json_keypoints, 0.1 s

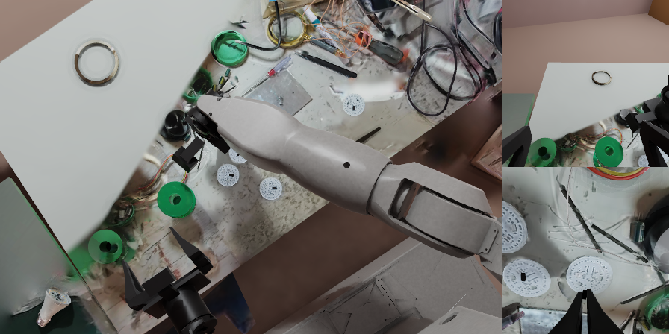R 593 41 37, -1 0 -100, 96 27 -1, 4. L 449 248 316, 94 1 -35, 2 -100 3, 90. Camera 375 115 1485, 8 -6 -99, -55 -84 1
{"right": {"points": [593.6, 40.7, 156.6, 581.2, 37.4, 36.7, 604.3, 43.8, 36.5]}, "left": {"points": [336.0, 247.4, 358.0, 449.5, 193.6, 318.0, 447.5, 303.1, 314.9]}}

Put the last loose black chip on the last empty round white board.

{"right": {"points": [594.1, 40.2, 157.1, 583.5, 37.0, 37.1, 604.1, 42.4, 37.0]}, "left": {"points": [336.0, 247.5, 358.1, 449.6, 193.8, 318.0, 447.5, 303.1, 315.0]}}
